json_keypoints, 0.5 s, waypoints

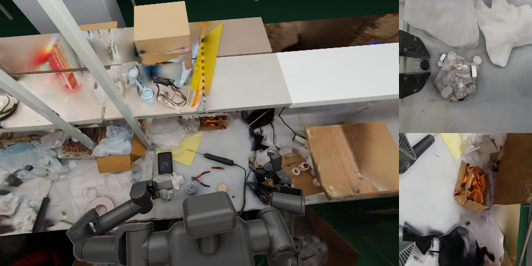R 373 -319 226, 79 24 -57, 29 -96 -1, 108. L 256 272 17, 0 -5 -100, -100 -9 0, 24. Camera 51 12 1289, 42 -2 -91, -9 -100 -2
{"right": {"points": [279.1, -347.4, 294.5, 355.0, -257.3, 226.7, 391.7, -379.9, 225.5]}, "left": {"points": [255.8, 277.5, 136.4, 234.5, 269.6, 16.6, 278.0, 273.5, 16.5]}}

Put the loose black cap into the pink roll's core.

{"left": {"points": [255.6, 276.9, 132.8, 234.6, 268.9, 13.0, 277.4, 272.7, 13.0]}}
